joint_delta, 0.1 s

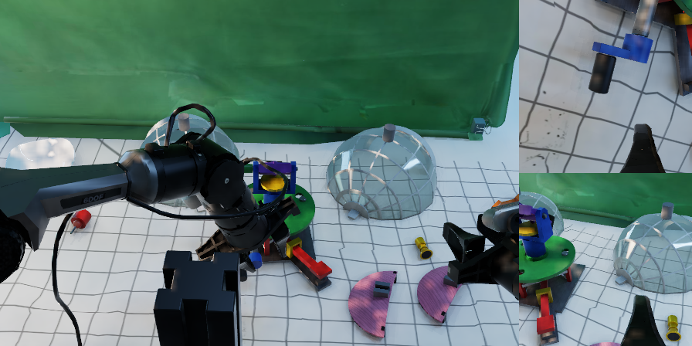R joints -28 60 -18 -76 -50 55, 293 -268 200, 90 36 -26, 37 -93 -2, 43. L joints -44 104 -80 -1 46 -70, 317 -9 111, 27 -27 -92, 39 -85 36, 39. Camera -228 -36 718, 76 5 -64, 6 -100 0

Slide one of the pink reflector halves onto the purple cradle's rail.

R499492492496511507499 L520586395362551411501
